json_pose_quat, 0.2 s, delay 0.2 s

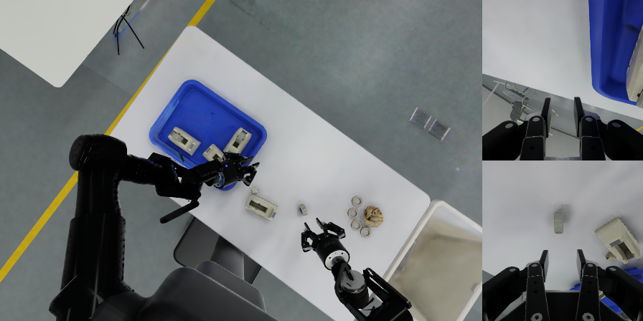R 289 -149 135, 24 35 -91, -81 58 1, 39. L 348 128 118, 61 -41 -68, 21 91 -36, 28. Camera 306 148 1003, 3 2 -100, 56 -83 0
{"right": {"position": [0.289, -0.149, 0.135], "rotation": [0.192, -0.445, 0.868, 0.102], "gripper": 0.039}, "left": {"position": [0.348, 0.128, 0.118], "rotation": [0.341, 0.039, 0.915, -0.210], "gripper": 0.028}}

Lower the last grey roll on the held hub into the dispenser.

{"right": {"position": [0.289, -0.150, 0.135], "rotation": [0.192, -0.445, 0.869, 0.101]}, "left": {"position": [0.326, 0.098, 0.079], "rotation": [0.198, -0.159, 0.952, -0.171], "gripper": 0.029}}
